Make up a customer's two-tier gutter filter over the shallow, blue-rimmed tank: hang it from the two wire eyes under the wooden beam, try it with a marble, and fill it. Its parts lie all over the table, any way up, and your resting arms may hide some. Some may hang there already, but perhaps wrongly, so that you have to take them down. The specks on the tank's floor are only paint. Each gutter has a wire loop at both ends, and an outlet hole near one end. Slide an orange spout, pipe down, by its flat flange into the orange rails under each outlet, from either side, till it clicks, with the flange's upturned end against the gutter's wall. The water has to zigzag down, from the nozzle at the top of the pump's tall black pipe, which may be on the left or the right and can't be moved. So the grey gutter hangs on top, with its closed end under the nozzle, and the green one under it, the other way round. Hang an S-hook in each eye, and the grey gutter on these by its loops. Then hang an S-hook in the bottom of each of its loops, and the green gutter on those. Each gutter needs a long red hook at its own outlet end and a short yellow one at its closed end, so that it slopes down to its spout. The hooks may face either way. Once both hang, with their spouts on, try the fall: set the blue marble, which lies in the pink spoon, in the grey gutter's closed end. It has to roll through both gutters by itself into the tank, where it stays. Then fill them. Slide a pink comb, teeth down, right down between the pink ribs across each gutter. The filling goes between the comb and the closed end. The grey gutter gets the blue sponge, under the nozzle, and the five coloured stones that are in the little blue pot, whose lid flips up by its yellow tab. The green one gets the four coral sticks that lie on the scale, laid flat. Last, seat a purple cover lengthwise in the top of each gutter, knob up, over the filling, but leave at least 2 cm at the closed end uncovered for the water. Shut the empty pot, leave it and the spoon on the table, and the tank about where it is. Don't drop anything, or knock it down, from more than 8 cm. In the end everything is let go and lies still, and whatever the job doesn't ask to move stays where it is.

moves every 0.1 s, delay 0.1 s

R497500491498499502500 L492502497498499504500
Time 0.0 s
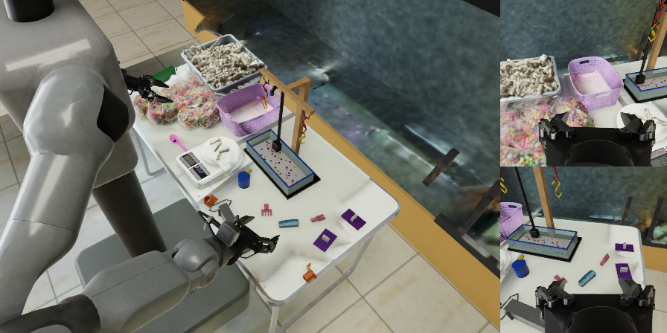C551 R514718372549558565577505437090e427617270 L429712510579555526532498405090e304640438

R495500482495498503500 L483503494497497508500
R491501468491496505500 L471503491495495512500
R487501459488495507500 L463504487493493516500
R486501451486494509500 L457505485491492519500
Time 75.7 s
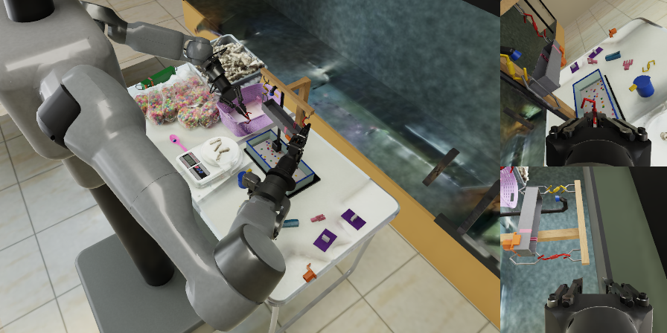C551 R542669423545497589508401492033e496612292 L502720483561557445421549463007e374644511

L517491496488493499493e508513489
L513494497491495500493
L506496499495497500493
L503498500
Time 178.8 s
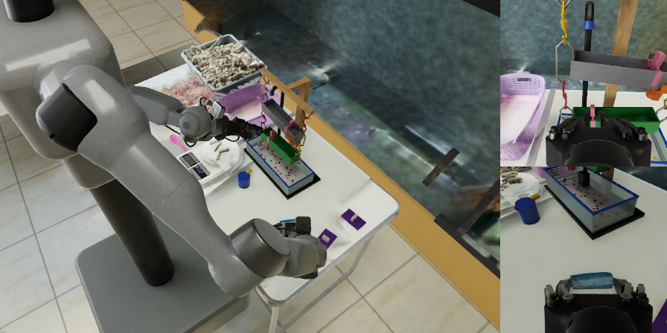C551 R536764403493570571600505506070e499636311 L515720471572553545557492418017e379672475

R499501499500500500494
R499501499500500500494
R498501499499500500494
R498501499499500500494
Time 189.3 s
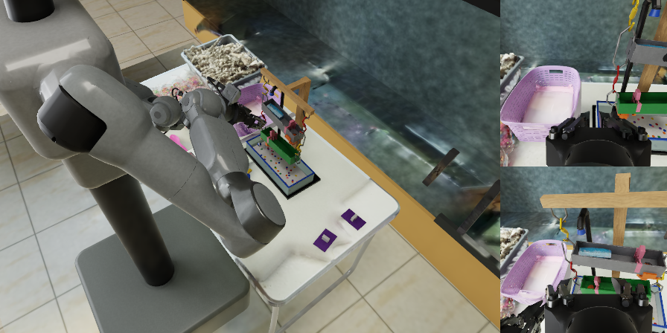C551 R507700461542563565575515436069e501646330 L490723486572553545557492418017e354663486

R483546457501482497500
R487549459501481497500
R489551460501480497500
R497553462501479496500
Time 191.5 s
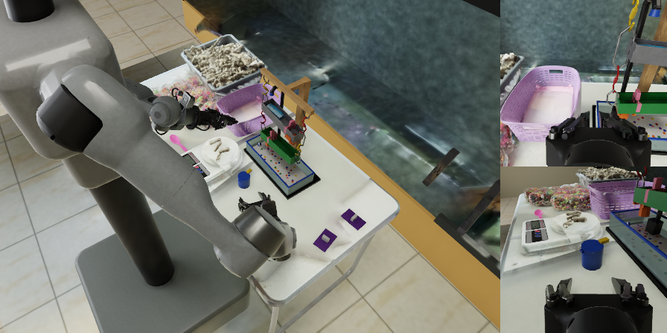C551 R501759429469549581594504534069e500644322 L490723486572553545557492418017e354663485

R502499501
R502499501
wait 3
R497499510
R494498520
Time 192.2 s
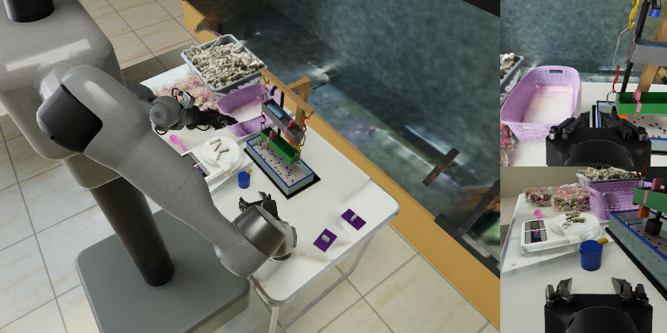C551 R502759429469550581594504533069e500644322 L490723486572553545557492418017e354663485

R489496531
R487497535
R488502531
R490506526
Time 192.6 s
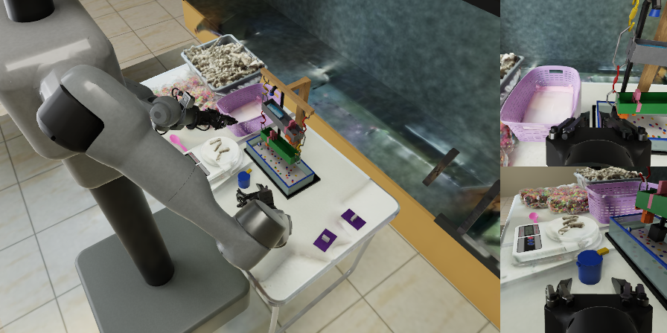C551 R499759439469550581594504533069e500646326 L490723486572553545557492418017e354663485

R493508517e493513512
R495507512e493511508
R496504506501501501460
R496503501501500501460
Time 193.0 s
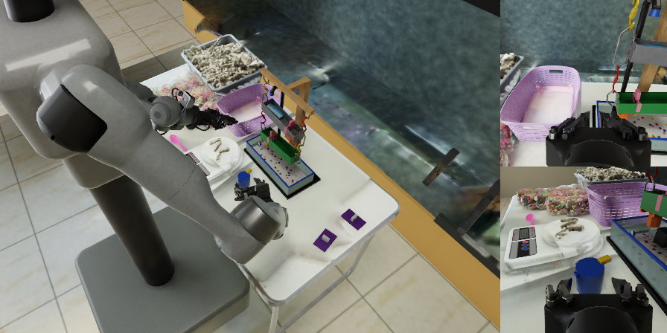C551 R497761446469549581594504533064e499650331 L490723486572553545557492418017e354663485

R497501499500500501460
R499501500500500500460
R499501500500500500460
R499501500500500500460
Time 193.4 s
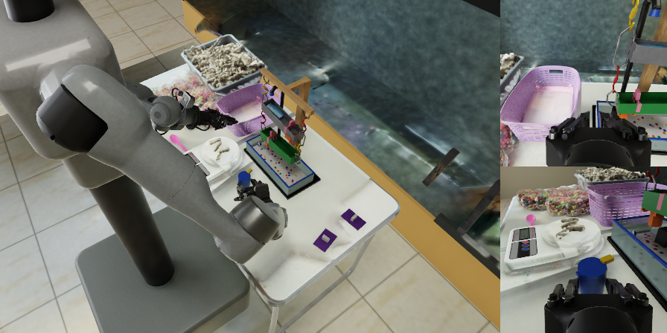C551 R496761446469549582594504533045e499650331 L490723486572553545557492418017e354663486

hold
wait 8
R499492499 L500500496497504498482
R499483498 L500499493494508496482
R500468501501499501490 L499498491490513494490
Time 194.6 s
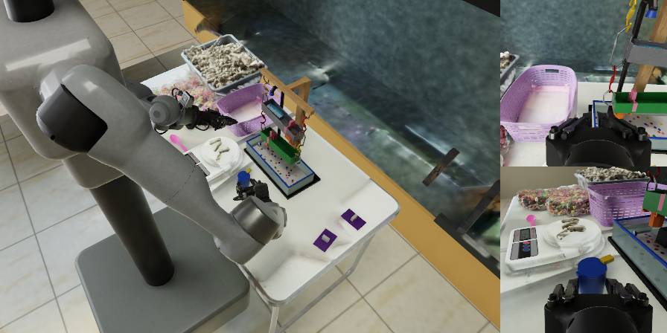C551 R495760446469549581594505533045e499649330 L490723484575553540553488416005e352662487

R504459504502498501490 L500496487487517491500
R504451514505494501490 L498496488486519490500
R504449521507491502490 L497499488485520490500
R505450525508491502490 L497500490485520490500
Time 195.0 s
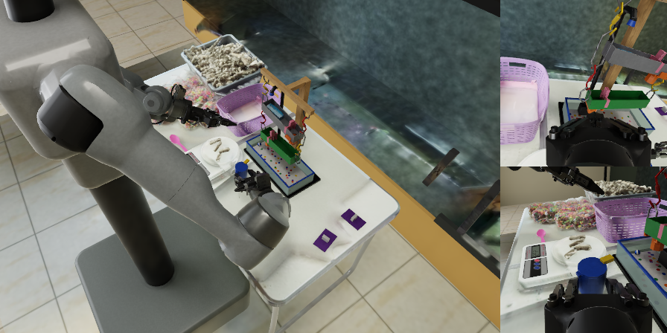C551 R494746448462546580592506540045e502643326 L491720476588546508527464411000e346653495

R505453526508491502490 L498499492486520490500
R503460523507492502490 L498500493487519490500
R504466520507494501490 L499501495487517491500e511508498
R503475514505495501490 L499503496489514493500e513512495
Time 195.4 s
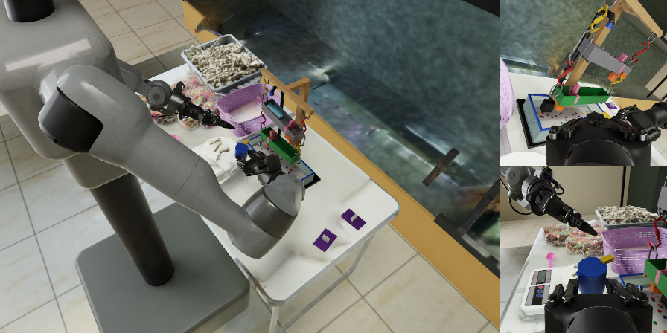C551 R494731456451537579586505551045e506641330 L489718469591530471493443418000e346649499

R502481511503496501490 L501502497491511494500
R503488508 L501502499494507496500
R503492505 L502502498496505497500
R503496502 L500502497498503499500
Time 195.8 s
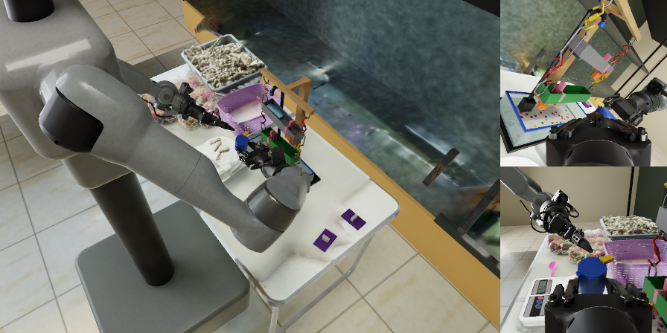C551 R494726459447534578584505555045e507640332 L489718467588518455476436427000e351653498

R502496502 L501502500
R502496502
R502496502
R502496502
R502496502
R502495502
R502495502
R502496502
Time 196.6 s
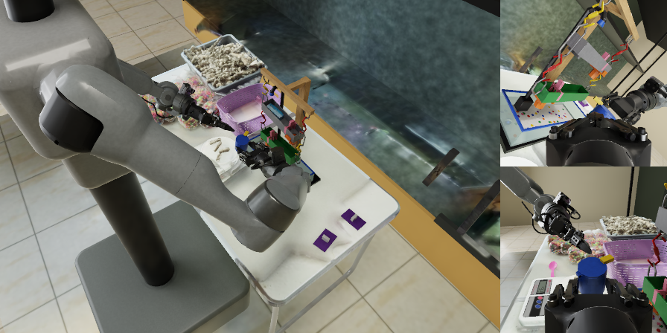C551 R494725459447534578583505555045e507640332 L489718467587517454475435428000e352653498

R502497501
R502497501
R502497501
R502497501
R502497501
R501498501
hold
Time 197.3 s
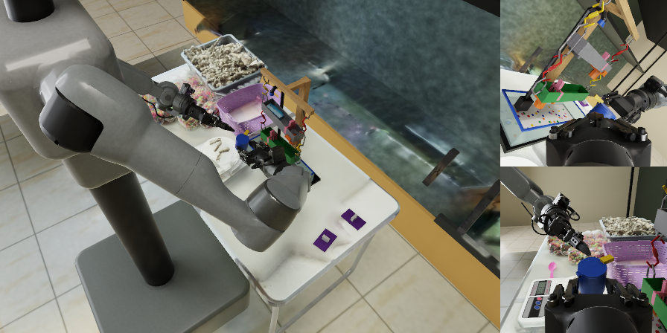C551 R494725459447533578584504555045e507640332 L489718467587517454475435428000e352654498

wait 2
L508500498
L515499496
L519498493
L519500494499500500500
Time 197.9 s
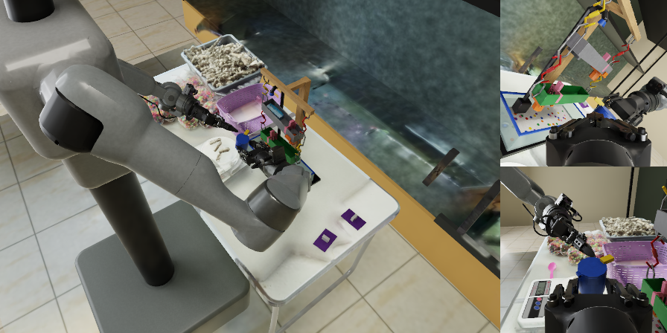C551 R494724459447533578583504555045e507640332 L493718466587517454475435429000e355655497

L517502493
L515502494
L509499496
L506495497
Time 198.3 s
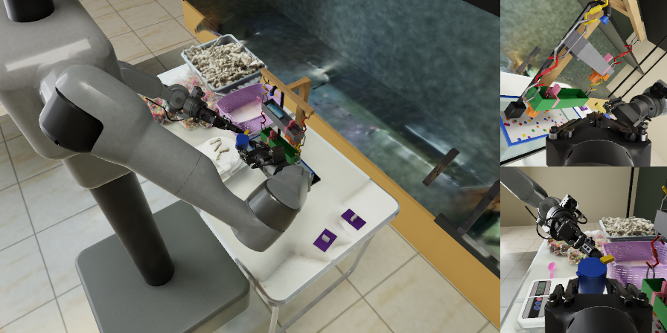C551 R494724459447533578583504555045e507640332 L500718463587517454475434429000e359658496

L503492498
L502488498
L500484498
L501480496
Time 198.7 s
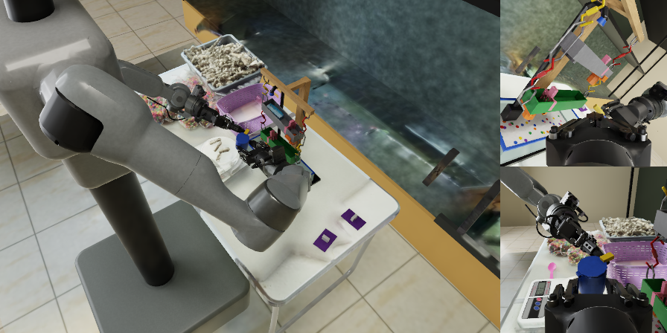C551 R495724460447533578584504555045e507640332 L501716462587517454475434429000e359657496

L499479492
L497479489
L495481486
L494483484e488499497
